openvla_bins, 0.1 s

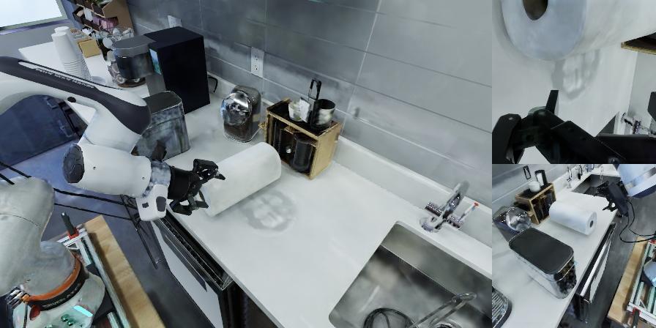R -83 74 716, 63 21 74, 52 -83 -20, 88. Camera 698, 0 -74 -68

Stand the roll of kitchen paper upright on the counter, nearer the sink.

121 127 137 131 127 127 254
